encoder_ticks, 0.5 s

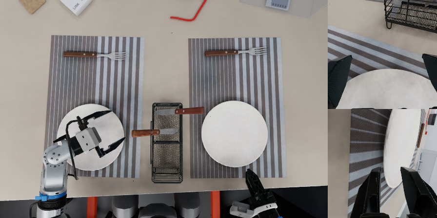R joints 43 -32 -35 -27 -43 -40 21, 169 -242 43, 82 27 -51, 48 16 86, 23. L joints -10 46 6 -5 -21 16 -62, 292 153 66, 48 -78 -41, -87 -49 -10, 82. Camera 302 17 713, 7 0 -100, 4 -100 1
2537,1680,1649,1742,1559,1596,2290,23,1939,2573,2119,1991,1806,2235,1347,82

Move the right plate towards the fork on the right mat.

2408,1647,1738,1801,1523,1643,2335,12,1939,2573,2119,1991,1806,2235,1347,82
